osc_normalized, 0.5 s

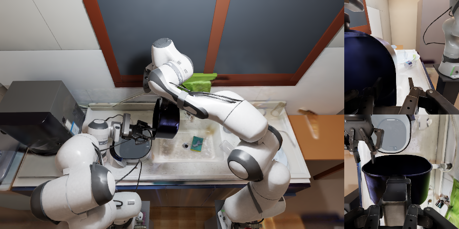R 480 71 466, 0 -1 -100, 100 0 0, 39. L 366 142 318, 1 -96 -27, -100 0 -3, 50. Camera -124 42 1277, 54 0 -84, -1 -100 0

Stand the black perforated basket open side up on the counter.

[0.000, 0.000, 0.000, 0.000, 0.000, 0.000, 1.00, 0.004, -0.097, -0.030, 0.000, 0.000, 0.000, -0.13]
